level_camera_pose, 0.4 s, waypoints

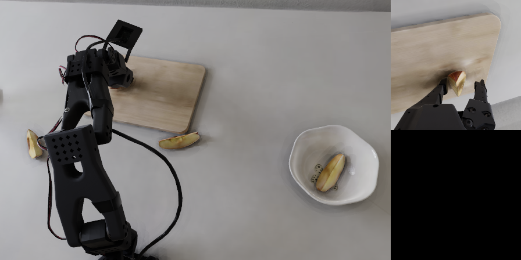R -211 462 362, -5 89 45, -91 -23 34, 39. Camera 488, -11 88 45, 99 13 0
R447616341495589545409477534039

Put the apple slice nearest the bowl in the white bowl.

R447617341494589546409477534035
